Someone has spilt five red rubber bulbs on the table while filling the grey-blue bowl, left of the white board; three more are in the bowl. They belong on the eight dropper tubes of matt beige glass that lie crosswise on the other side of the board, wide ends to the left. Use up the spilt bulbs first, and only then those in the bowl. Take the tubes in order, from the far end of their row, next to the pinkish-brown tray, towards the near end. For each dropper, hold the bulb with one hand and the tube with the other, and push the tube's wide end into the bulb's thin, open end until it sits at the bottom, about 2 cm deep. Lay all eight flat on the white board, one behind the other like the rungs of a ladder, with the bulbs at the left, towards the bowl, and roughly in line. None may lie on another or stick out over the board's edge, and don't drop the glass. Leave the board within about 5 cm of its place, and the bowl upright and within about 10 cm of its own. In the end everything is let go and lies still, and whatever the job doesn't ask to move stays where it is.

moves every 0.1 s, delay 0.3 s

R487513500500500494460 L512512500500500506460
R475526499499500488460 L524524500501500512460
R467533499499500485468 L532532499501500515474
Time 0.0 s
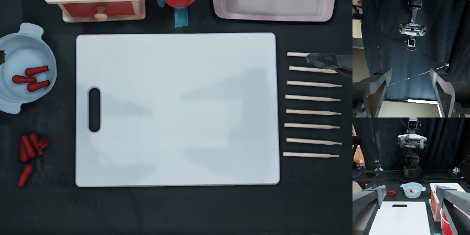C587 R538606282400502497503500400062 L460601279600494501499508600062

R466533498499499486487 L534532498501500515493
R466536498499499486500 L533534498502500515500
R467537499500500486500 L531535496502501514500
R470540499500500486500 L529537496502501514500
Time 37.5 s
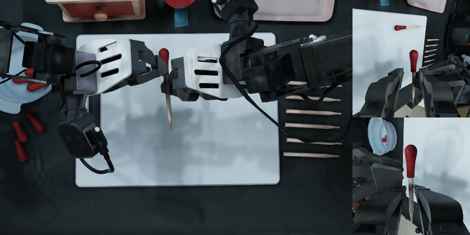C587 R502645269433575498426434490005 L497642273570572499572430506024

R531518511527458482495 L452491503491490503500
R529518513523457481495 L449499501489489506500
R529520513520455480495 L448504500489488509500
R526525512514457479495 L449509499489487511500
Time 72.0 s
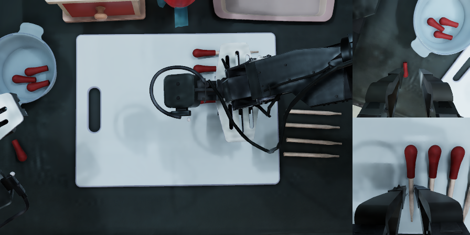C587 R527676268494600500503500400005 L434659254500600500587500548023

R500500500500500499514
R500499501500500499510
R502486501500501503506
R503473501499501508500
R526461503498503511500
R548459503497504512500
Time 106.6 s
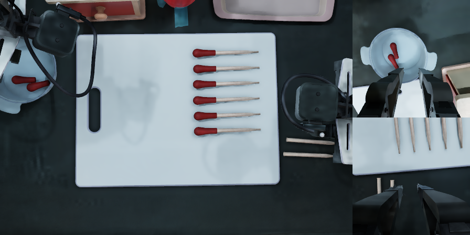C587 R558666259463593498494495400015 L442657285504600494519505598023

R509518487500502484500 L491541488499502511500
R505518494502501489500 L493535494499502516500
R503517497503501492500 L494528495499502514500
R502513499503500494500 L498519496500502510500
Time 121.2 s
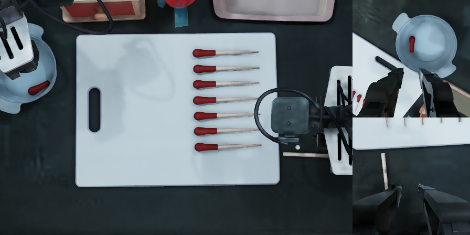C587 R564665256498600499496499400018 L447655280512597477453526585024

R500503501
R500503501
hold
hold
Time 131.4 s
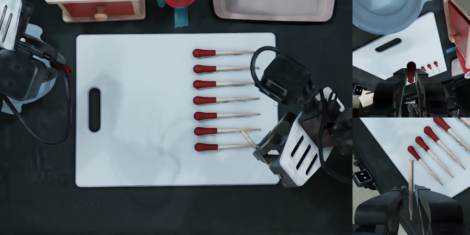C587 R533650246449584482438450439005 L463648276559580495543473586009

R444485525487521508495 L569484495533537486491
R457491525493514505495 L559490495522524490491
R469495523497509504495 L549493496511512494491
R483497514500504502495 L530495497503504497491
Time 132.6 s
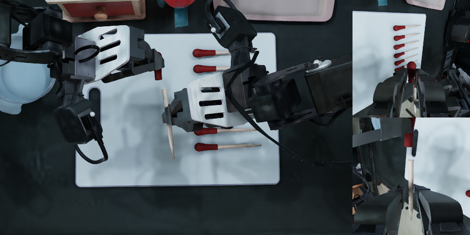C587 R501642258431571490429430490005 L498642276571571494571430506009

hold
hold
hold
hold
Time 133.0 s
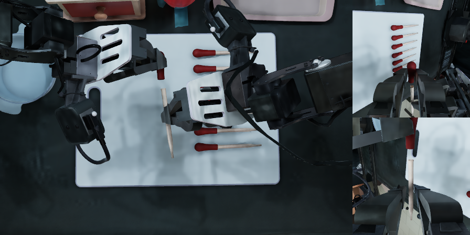C587 R501641258430571490430430490005 L499641276571570493570429507009

R500500501
R499500503500501500495
R499500507
R498500509500502500495
R498500511500503500495
R498500512500504500495
R499500514500504500495 L500501496
R499501520500505499495 L499500493500501501491
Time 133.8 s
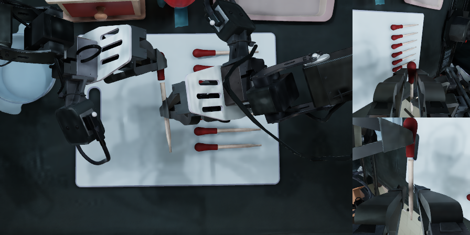C587 R501641260430571492430430491005 L499641275571570493570429507009

R499501520500505499495 L498501488500503501491
R501503518500505498495 L498501484501505501491
R501503520500505498495 L498501481500505500491
R501503522501505499495 L497501478500506501491
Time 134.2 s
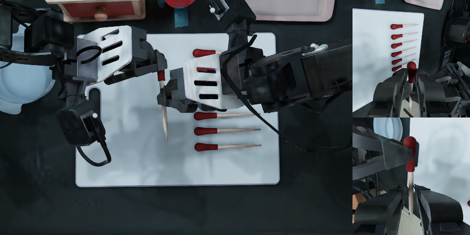C587 R500641264430571494429429494005 L499641275571570494570429508009

R501503523501505499495 L497501480500505501491
R500503524501506499495 L497502481500505501491
R502503519501504498495 L498502485501504500491
R501503513501503499495 L498502487501504500491
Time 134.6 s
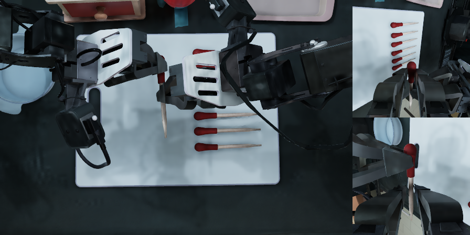C587 R499641265430571495429429495005 L499641274571570493570429507009

R501502507500502500495 L499501494500502500491
R500500501500500501495 L500500500500500500491
R500501502
R500500503
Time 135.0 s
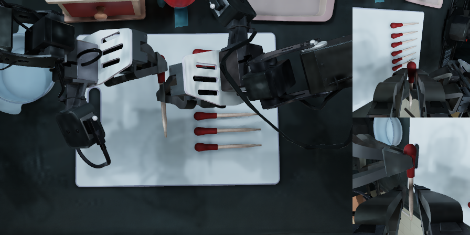C587 R499641265430571495429430495005 L499641274571570493570429507009

R500501503
R500502503
R500501503
R501501502
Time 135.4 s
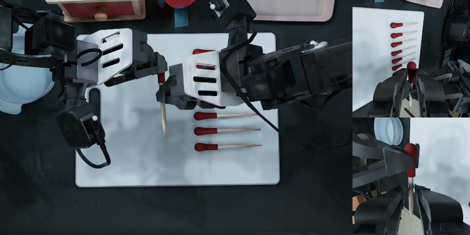C587 R499641265429571495430429495005 L499641274571570493570429507009

R501501502
R501501502
R501501502
R501501502
R500501502
R500500502
R501501502
R500500502
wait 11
R501500500 L499500500500500500516
R500500499 L499500500500500500516
R510509497504496496495 L497497500500500499512
R520518488507490493495 L495495505
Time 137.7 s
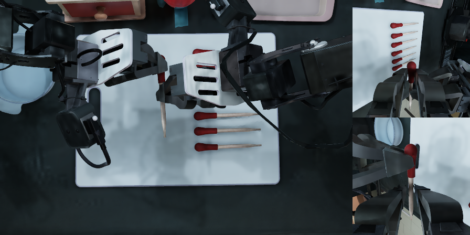C587 R499641265429570495430429495005 L499641274571570493570429507010

R532526476516476487495 L493491505
R539528464524464483495 L491489507500499497500
R540525454525455482495 L489489508500499497500
R538523450524452481495 L488488508500499497500
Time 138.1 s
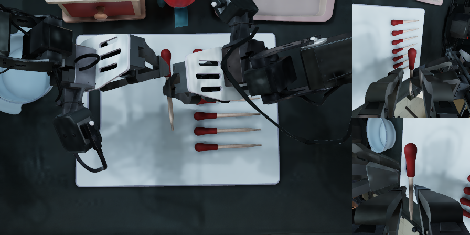C587 R503646268434575497426435485005 L498641273571570492570429506024

R534524452522451481495 L484489509
R530524452520450481495 L481489509
R526525454515452482495 L477492509501498501500
R524527456512455481495 L475494508501498502500
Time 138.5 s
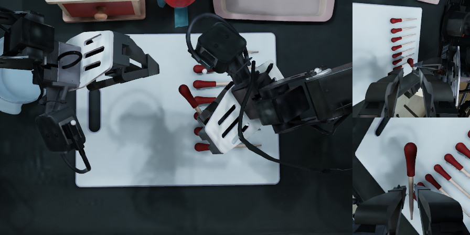C587 R518656256458591495443469424005 L494637272573568491568427506024

R517526465508466484495 L474496507
R512525472506475487495 L474498506501499502500
R507521481503485491495 L476501505
R505517485502491493495 L479500504
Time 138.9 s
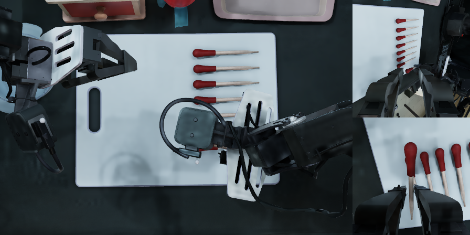C587 R526665246480598496484492402005 L487634273573568492569428506024

R503513487501496496495 L481502504500499502500
R502510488501497497495 L483502505
R502507488 L485502505
R503505488 L487501505
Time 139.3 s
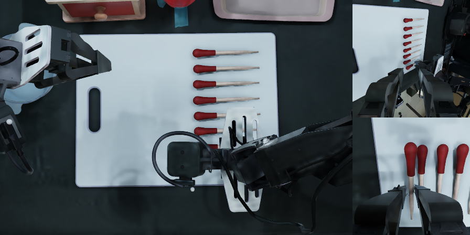C587 R528672243492600499500499400005 L479633272572569492570428506024

R502504488 L489501505
R502504488499498500495 L490502505
R502502488 L494503505
R503500489 L498503505
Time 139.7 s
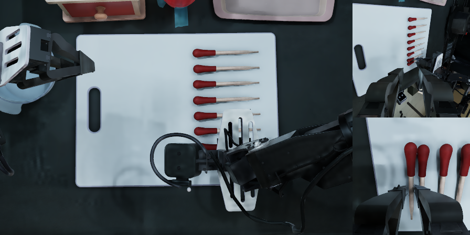C587 R528675243494600500500500400005 L474633272571569491570429506024

R502500488 L499503505
R502499488 L499503506
R502500488 L499503506
R502500490 L500504506
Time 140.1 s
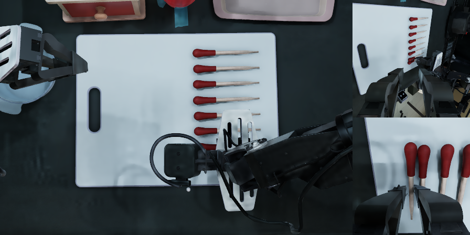C587 R528676243495600500500500400005 L472632272571569491570429506024

R501500493 L500503505
R500499497 L500503505
L500502503
L501500503
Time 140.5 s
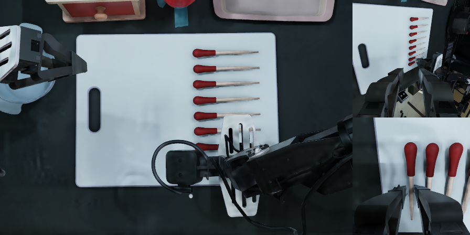C587 R529676241495600500502500400005 L472633272571570491570429506024

hold
hold
hold
hold
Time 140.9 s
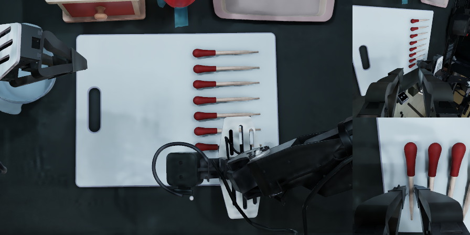C587 R529676241495600500502500400005 L471633273571570492570429507024

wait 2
R500499500500500500514
R500499500500500500513
R500486500499500502509
R501472500498501505500
R518456499498502505500
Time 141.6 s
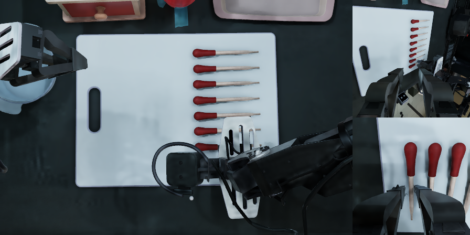C587 R529676241495600500502500400012 L471633273571570492571429507024

R538450500498503503500
R559457501500502498500
R570467501503502495500
R573474503504500494500
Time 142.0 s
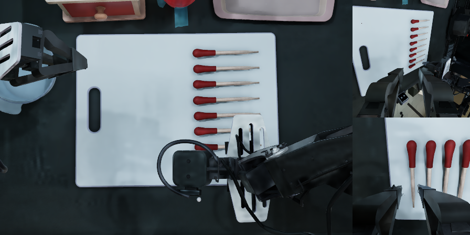C587 R531666240490599497500497400017 L471633273571570492571429507024

R573479503504497495500
R558483505502496498500
R544487505501495499500
R524495505501497500500
